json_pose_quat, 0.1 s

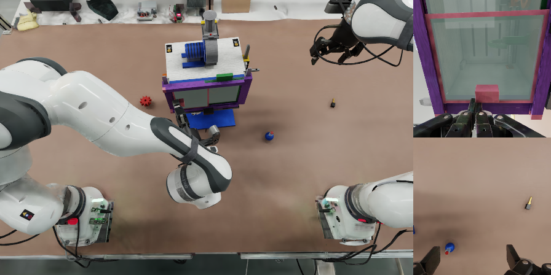R 445 -388 331, 0 0 -100, 1 -100 0, 86. L 315 133 285, 93 36 4, 4 1 -100, 1. Camera -51 23 935, 35 0 -94, 0 -100 -1
{"right": {"position": [0.445, -0.388, 0.331], "rotation": [0.001, -1.000, -0.005, 0.000], "gripper": 0.086}, "left": {"position": [0.315, 0.133, 0.285], "rotation": [0.592, -0.573, 0.392, -0.410], "gripper": 0.001}}

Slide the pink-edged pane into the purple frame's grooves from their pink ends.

{"right": {"rotation": [0.001, -1.000, -0.005, 0.001]}, "left": {"position": [0.304, 0.135, 0.272], "rotation": [0.580, -0.579, 0.404, -0.407], "gripper": 0.000}}
